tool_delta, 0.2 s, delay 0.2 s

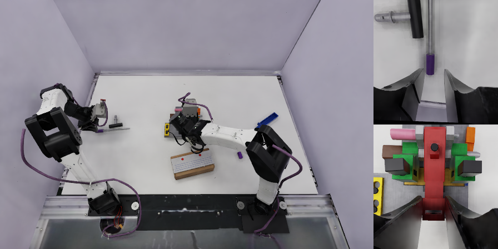R 10 769 452, -1 62 79, 100 -1 2, 30. L -428 791 455, 48 88 5, 13 -1 -99, 32. Camera 853, 1 86 51, 100 -1 0

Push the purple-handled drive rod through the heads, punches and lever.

R500500500500500500470 L484494520502499499501
